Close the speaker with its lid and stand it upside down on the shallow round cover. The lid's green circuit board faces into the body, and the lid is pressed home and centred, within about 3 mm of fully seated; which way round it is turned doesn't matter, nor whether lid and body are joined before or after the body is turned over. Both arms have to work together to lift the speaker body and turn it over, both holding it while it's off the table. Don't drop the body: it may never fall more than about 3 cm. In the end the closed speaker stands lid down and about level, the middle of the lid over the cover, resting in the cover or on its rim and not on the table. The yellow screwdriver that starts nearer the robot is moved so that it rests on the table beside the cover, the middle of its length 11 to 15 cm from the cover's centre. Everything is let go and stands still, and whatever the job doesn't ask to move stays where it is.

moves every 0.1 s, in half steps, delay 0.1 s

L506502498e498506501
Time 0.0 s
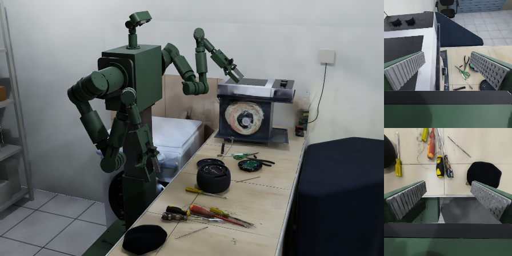C520 R463687607527596488464499407087e417674619 L573628793569568477464505407087e514636780

L523504492504500499500e494520507
L541512478509502495500e486538514
L555524458509504495500e477556519
L560542431507508495500e469566524
L555564401503514497500e458576530
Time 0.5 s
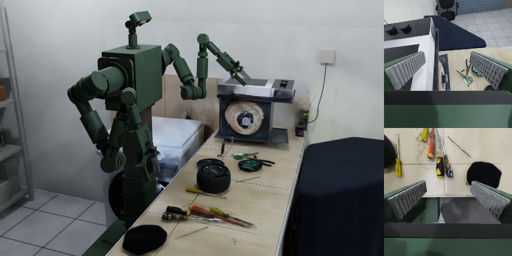C520 R463687607527596488464499407086e417674619 L586633783572566478462511408087e509646784

L538594371499520503500e452578537
L511622346493522509500e442578540
L480646330485524518500e434574541
L443664329479524525500e431566543
L409672340478520532500e427560546
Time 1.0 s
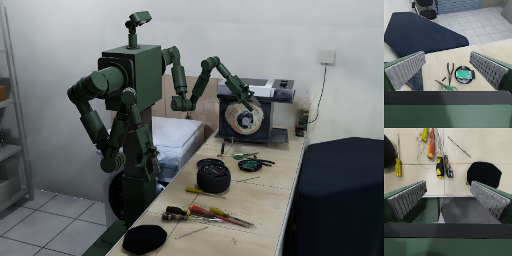C520 R463687607527596488464499407086e417674619 L586666739558568455443495418087e494665794

L383668358477518536500e431550543
L375646382477514536500e435540539
L381620410481508535500e445528531
L405588439487504528500e459518522
L443550468494502517500e477510513
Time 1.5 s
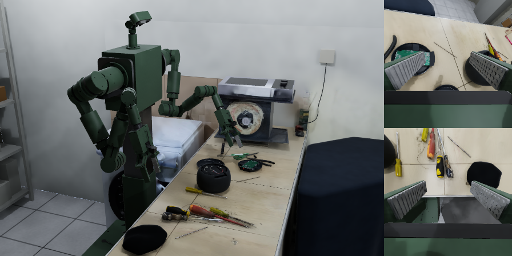C520 R463687607527596488464499407086e417674619 L555701708530571436441461429087e478676803

L479518491498502507500e493504505
L496504501
hold
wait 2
R502500499e497500499
R505504496499502498500e488502496
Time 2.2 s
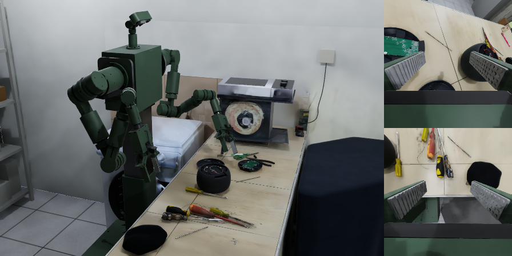C520 R463687607527596488464499407086e415674618 L552704707527571435442458430087e476677805

R510506492498504494500e476506494
R512508487497504492500e467506491
R517512483495506493500e457506486
R521514482495506491500e447504483
R520514480493506488500e436504483
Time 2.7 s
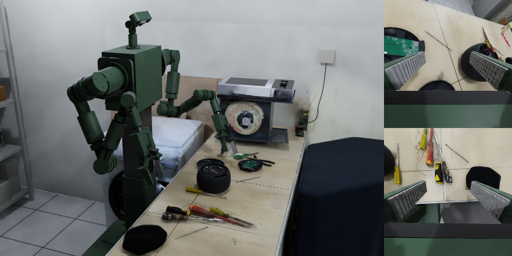C520 R468690604534593484460499408086e406675616 L552704707527571435442458430087e476677805

R520514480493504488500e429500481
R523516481493502488500e428496480
R523516483493502486500e422492480
R521514488493498486500e419486477
R520514497493494486500e419480477
